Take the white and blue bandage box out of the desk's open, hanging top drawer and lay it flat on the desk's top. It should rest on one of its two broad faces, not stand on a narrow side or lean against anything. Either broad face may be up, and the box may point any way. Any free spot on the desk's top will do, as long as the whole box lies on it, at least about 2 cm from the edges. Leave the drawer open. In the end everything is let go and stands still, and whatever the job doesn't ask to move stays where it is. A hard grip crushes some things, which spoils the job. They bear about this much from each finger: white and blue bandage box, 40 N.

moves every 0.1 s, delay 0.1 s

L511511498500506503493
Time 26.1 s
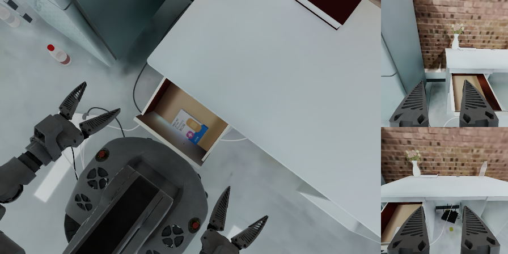C583 R540713222558535574579500438119e426664107 L436715298556538574580498440119e335660171

L521522496500512507492
L520521497500511506500
L521520498501511506493
L524525497501513507493
L520520497500511506500
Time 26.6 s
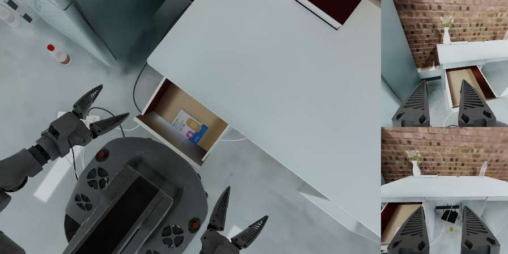C583 R540713222558535574579500438119e426664107 L444724297564543564569505427106e332669181

L520519498500512506493
L523524497501514507493
L519520499501511506500
L520520498501511506494
L524525496501513508493
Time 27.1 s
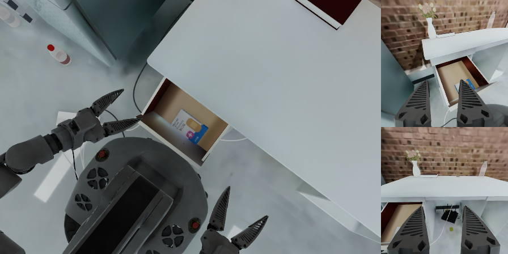C583 R540713222558535574579500438119e426664107 L454734295571550550552511415095e329679199

L519521498501511507500
L519519500501511506493
L523524498500513507493
L519520500501511506500
L519519501502511507493
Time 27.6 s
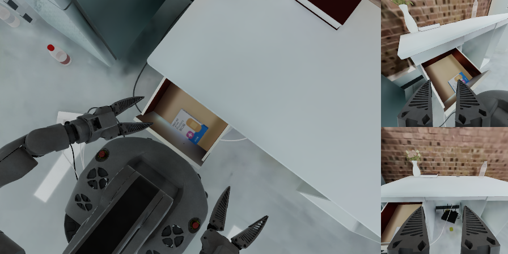C583 R540713222558535574579500438119e426664107 L465745293573558535532516407081e331686219

L522524498501514508493
L517519502501511506500
L517518505502510506494
L521524499501513508494
L516518503501510506500
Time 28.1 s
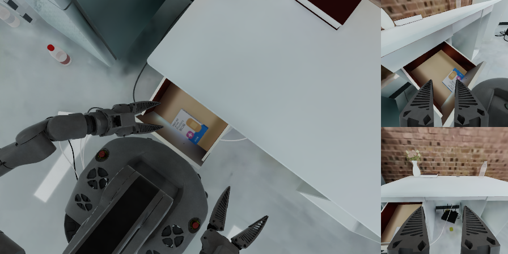C583 R540713222558535574579500438119e426664107 L475756289572566520510518402069e337690239

L516517507502510506493
L521523501501514508493
L516516506502510506500
L517514511503510506495
L520523500502514508494
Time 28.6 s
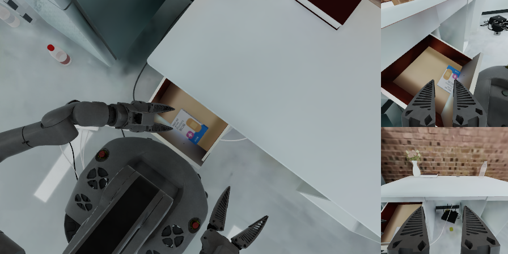C583 R540713222558535574579500438119e426664107 L483767288567574506488519403059e348690259

L516514508502509505500
L518511510502510505495
L518519501501513507495
L517511506502509504500
L515507507502508503500
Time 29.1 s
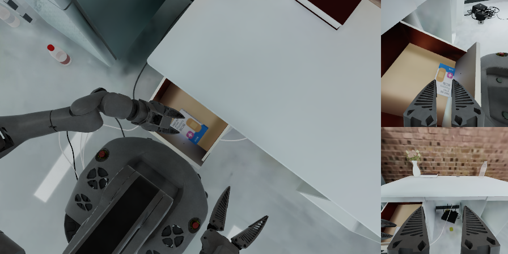C583 R540713222558535574579500438119e426664107 L491778286557582493466516408049e363689273

L511512498501510505500
L511510501501509505500
L509505503501507503500
L506505501501506502500
L504506499501506503500
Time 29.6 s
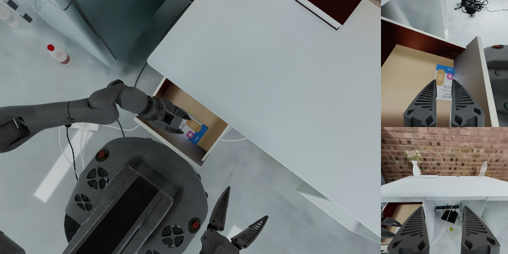C583 R540713222558535574579500438119e426664107 L495783285550586486452514414049e374688280

L503505498501505503500
L503503500501504502500
L502504499500504502500
L502505499500505502500
L503504499500505502500
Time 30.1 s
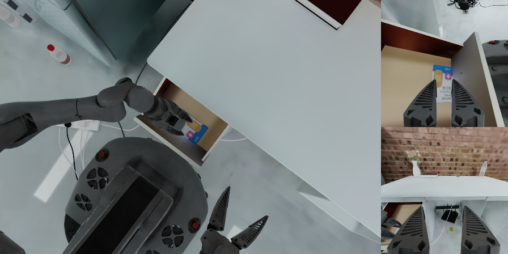C583 R540713222558535574579500438119e426664107 L496786283545588482444512418049e379687282

L502502500500503501500
hold
hold
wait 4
L500503500
L501505501501500501500
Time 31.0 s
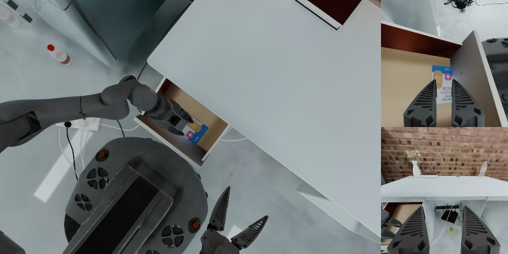C583 R540713222558535574579500438119e426664107 L496787283543588481441511420049e381686283

L501506502
L501503502
L501504503
L502505502
L501505502
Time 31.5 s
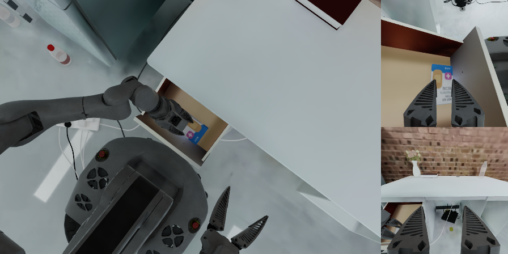C583 R540713222558535574579500438119e426664107 L496789283542589481441511420049e383687283

L501504502
L501504502e502497503
L501503501e502497503
L501501503
L501502503
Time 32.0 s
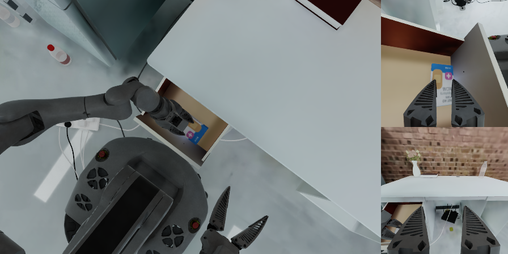C583 R540713222558535574579500438119e426664107 L497791284542589481441511420049e384686284

L501502502
L501502501
L501502501
L501503501
L500500500
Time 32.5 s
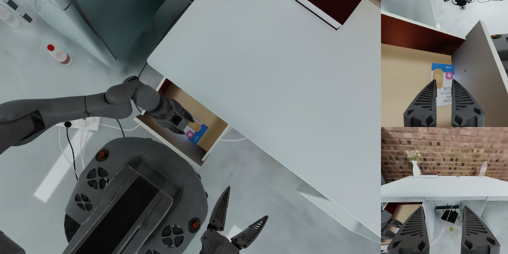C583 R540713222558535574579500438119e426664107 L497792285542589482441511420049e384686284

L500500500
L500499499
L499499499
L498498499
hold
hold
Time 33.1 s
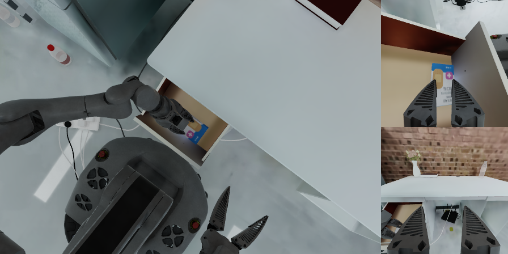C583 R540713222558535574579500438119e426664107 L497791284542589482440512421049e384686284

hold
hold
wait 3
L501501500
L501503501499499500500
L505500506501499498513
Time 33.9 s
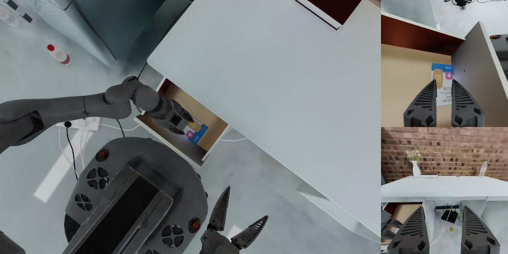C583 R540713222558535574579500438119e426664107 L496791284542589481441511420049e383686284

L508496510504500497513
L510494514508500495527
L511493517511500493522
L510496518511500492528
L507498516509500494519
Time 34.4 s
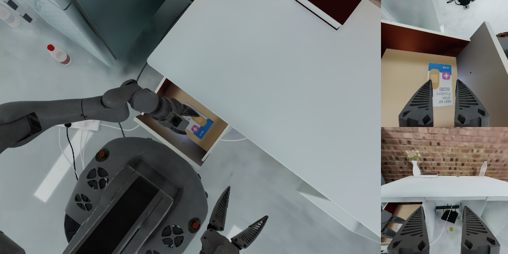C583 R540713222558535574579500438119e426664107 L501789288549586489442523421079e381687283

L505499513508500495510
L504498511506499497500
L503499509504500498508
L504499508503500498508
L504499508504500498505
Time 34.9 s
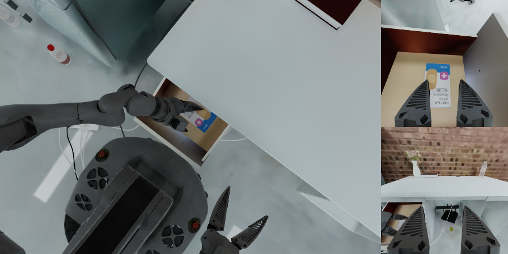C583 R540713222558535574579500438119e426664107 L504788292555584497445534424096e378688281

L503500508504500498500
L503500507503500498500
L503500506
L501501504
L500501504
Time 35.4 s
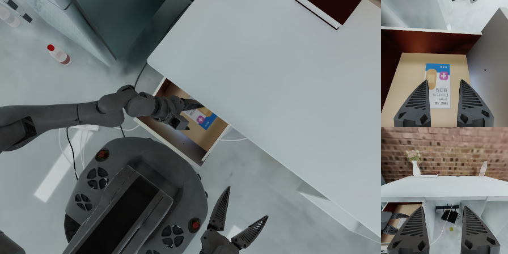C583 R540713222558535574579500438119e426664107 L505788294557582500446538425098e378688281

L500501504
L500501504
L500500500
hold
hold
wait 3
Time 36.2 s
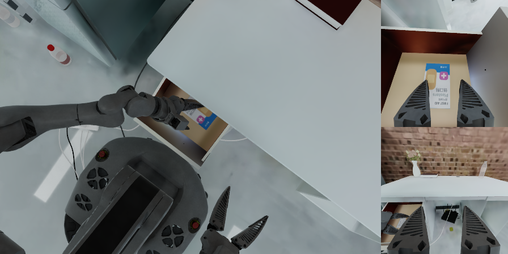C583 R540713222558535574579500438119e426664107 L505788294557582501446538425099e378689280

hold
hold
L501504502506500495500
L502507503513501490500
L497505496513501491500
L494501491510501492500
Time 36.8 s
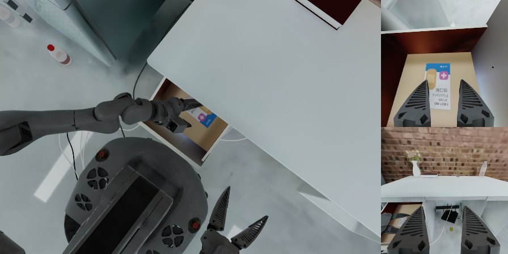C583 R540713222558535574579500438119e426664107 L506789297564576511450552431099e374690278

L498498494503502494511
L500499498497504496511
L501498503496505495507
L500499503497505495500
L501499504497503498507
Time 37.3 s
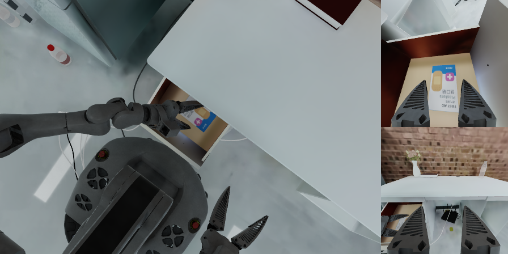C583 R540713222558535574579500438119e426664107 L506788295572569509452559435109e369690276

L504497507497501500507
L506496507498500501500
L506496505498500501500
L504497504
L502500503496500503500
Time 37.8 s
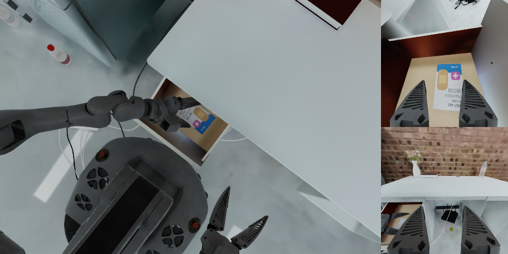C583 R540713222558535574579500438119e426664107 L507788297572569506451556434115e371689278

L502502502493500504500
L504501504492500505500
L504500505492500505500
L504498504495500503495
L503498503499500501495
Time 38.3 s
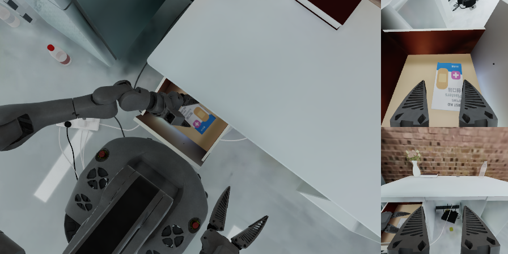C583 R540713222558535574579500438119e426664107 L508789298566575498447545428115e376688281

L501499500500500500495
L500499499499500500495
L501499499499500500495
L501499499500500500495
L501499499500500500495
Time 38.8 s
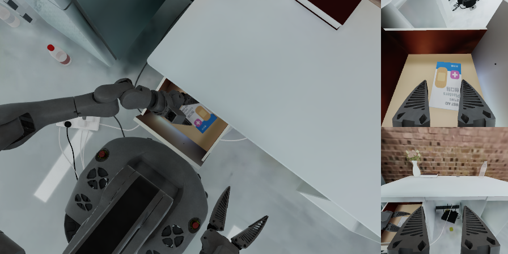C583 R540713222558535574579500438119e426664107 L508789299566575498447544428104e377687281

L500499499500500500495
L500499500500500500495
L500500500500500500495
L500500500500500500495
L500500500500500500495
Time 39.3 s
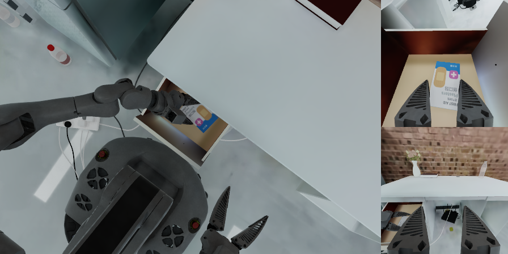C583 R540713222558535574579500438119e426664107 L508789299566575498447544428094e377687281

L500500500500500500495
L500500500500500500495
L500500500500500500495
L500500500500500500495
L500500500500500500495
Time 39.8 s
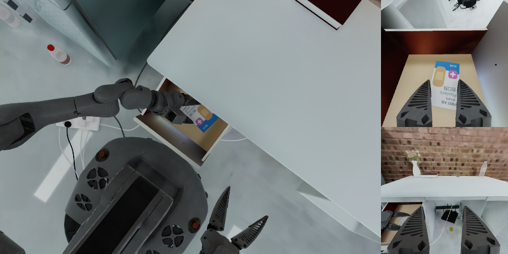C583 R540713222558535574579500438119e426664107 L508789299566575498447544428085e377687281

L500500500500500500495
L500500500500500500495
L500500500500500500495
L500500500500500500507
hold
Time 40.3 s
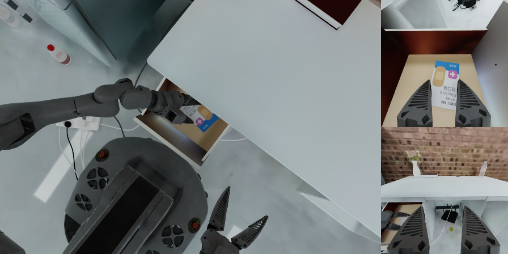C583 R540713222558535574579500438119e426664107 L508789299566575498447544428083e376687281

hold
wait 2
L491483488498499501500
L482466476496498502500
L476459469495498503500
L474460469495498503500
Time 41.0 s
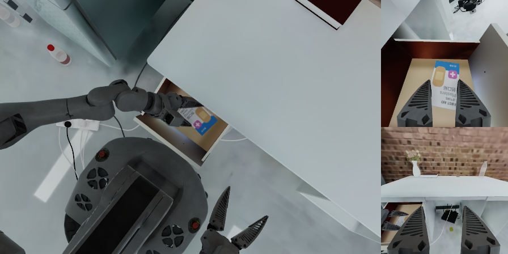C583 R540713222558535574579500438119e426664107 L505779293565576496448541425083e371685281

L476457475495497503500
L478455479494497504500
L481451485494497504500
L483449490494497504500
L485447495494497504500
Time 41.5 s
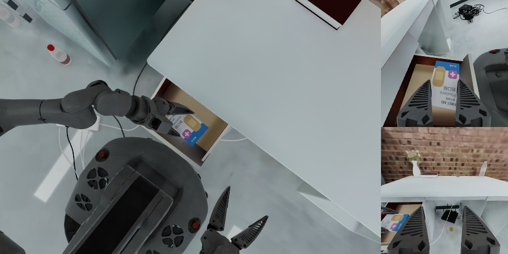C583 R540713222558535574579500438119e426664107 L495755283561579492450530419083e361678282

L488445500495497504500
L491444505495497504500e507481515
L493443508495497503500
L499443516494496503500
L502445520494496503500
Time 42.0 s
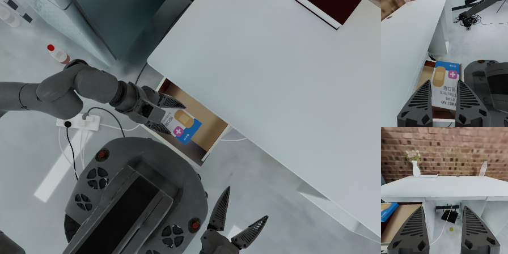C583 R540713222558535574579500438119e426664107 L488729283555582485453516413083e363668289

L512450534495496503500e521457527
L518458542495496503500e524453527
L521468551499496501500
L522478544500497500500
L522488536499499500500
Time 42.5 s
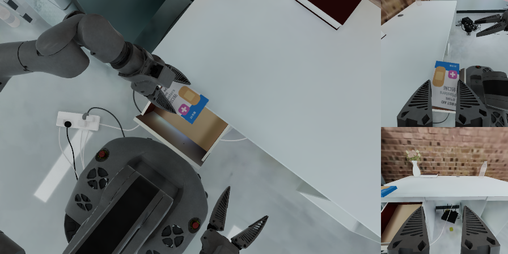C583 R540713222558535574579500438119e426664107 L493712298551584480457505410083e373652300

L523491536499499500500e522476511
L522494536499499500500e522474510
L521491536500498499500
L516492525
L511501515
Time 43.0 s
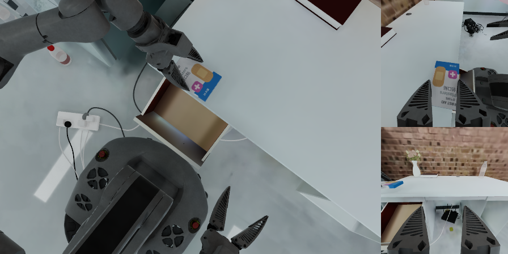C583 R540713222558535574579500438119e426664107 L503710313551584479459502409083e383643304

L509508513e510487503
L508510512500500500500e509485503
L507501516
L506501513
L506504507
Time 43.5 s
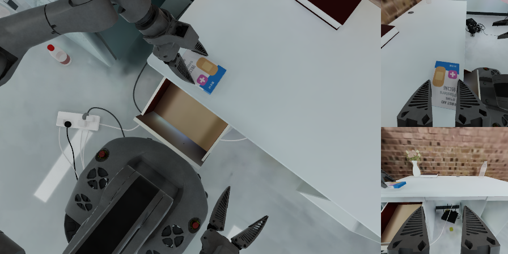C583 R540713222558535574579500438119e426664107 L506714319550584479459501409083e387639305

L505504506e507489502
L504503506500500500500e506487502
L504497511
L504499509
L504503504
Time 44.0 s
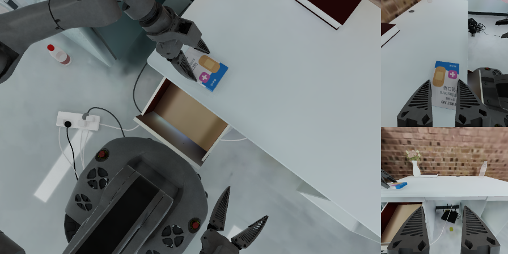C583 R540713222558535574579500438119e426664107 L508716321550584478459501409083e390637306

L502502503
L501500502e502494501
L501500502e502494501
L501497504
L501498503
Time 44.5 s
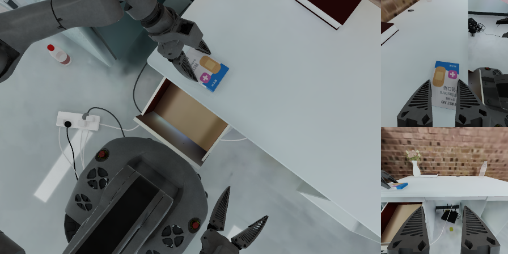C583 R540713222558535574579500438119e426664107 L508716321550584478459501409083e391636306

hold
hold
hold
hold
hold
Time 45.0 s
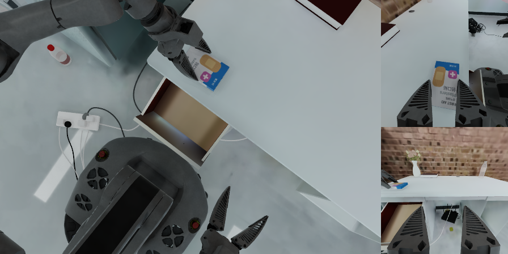C583 R540713222558535574579500438119e426664107 L508716322550584478459501409083e391636306

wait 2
L500502501
L500504501
L500505501
L500505499e504494500
L500505499e504493501
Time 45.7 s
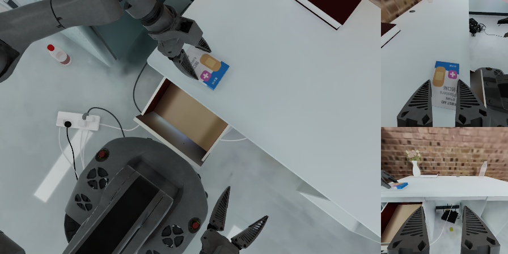C583 R540713222558535574579500438119e426664107 L508718322550584478459501409083e391635306

L501499503
L501500502
L500503500
L500503499
L500504499
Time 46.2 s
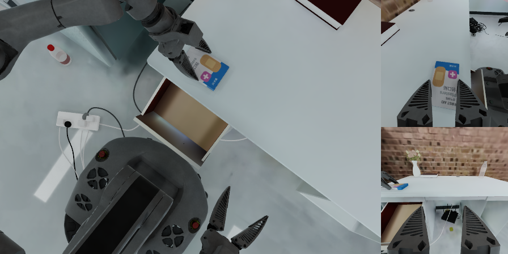C583 R540713222558535574579500438119e426664107 L509718322551584479459502409083e391634306

L499504498e503495500
L499505498e503495500
L500500500
L500500500
hold
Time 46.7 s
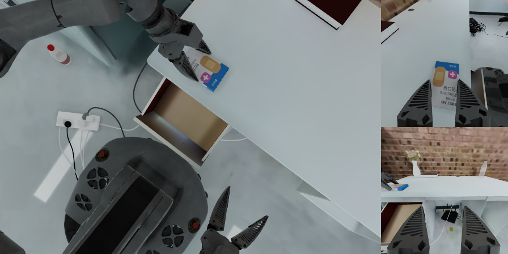C583 R540713222558535574579500438119e426664107 L509720322551583478459501409083e391633306

hold
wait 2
L500500500500500500530
L500500500500500500530
L499499500500500500518
L498498500
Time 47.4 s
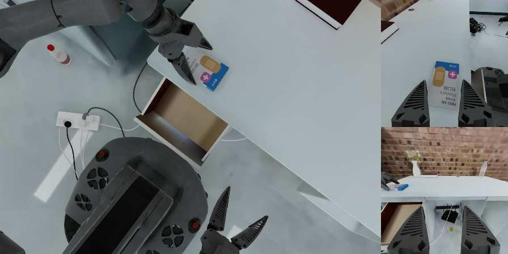C583 R540713222558535574579500438119e426664107 L509720322551583479459501409110e391632306

L491485504
L483472507
L474459507
L468453504
L479469503
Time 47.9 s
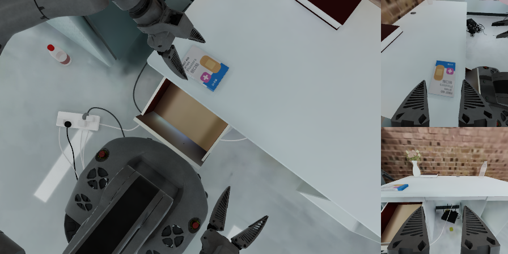C583 R540713222558535574579500438119e426664107 L501709324550584478459501409111e385628305

L492488502
L498498499
L499499498
L500499498
L500500498
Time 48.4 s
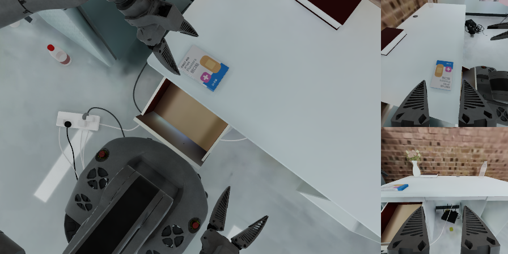C583 R540713222558535574579500438119e426664107 L497703325551583479459502409111e381625305

hold
hold
hold
hold
hold
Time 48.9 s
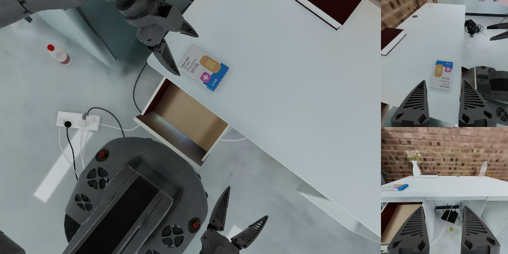C583 R540713222558535574579500438119e426664107 L497703325551583479459502409111e381625305

hold
hold
hold
hold
hold
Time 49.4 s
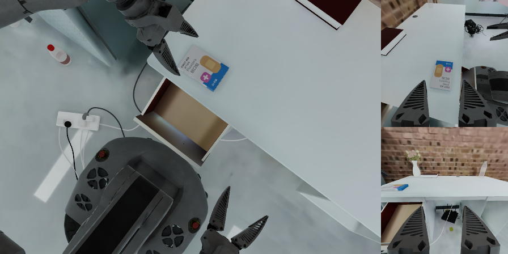C583 R540713222558535574579500438119e426664107 L497703325551583479459502409111e381625305

done
